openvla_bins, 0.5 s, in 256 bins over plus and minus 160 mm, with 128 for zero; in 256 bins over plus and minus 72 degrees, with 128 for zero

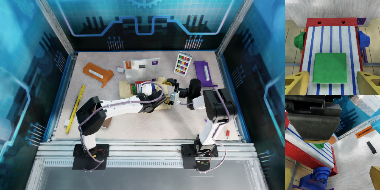R 123 -26 933, -98 -13 17, 4 -88 -47, 92. L 18 -2 942, -8 -34 94, 99 -9 5, 56. Camera 942, -2 -48 -88

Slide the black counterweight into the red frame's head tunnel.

128 128 128 128 128 128 253 133 135 105 128 130 130 157
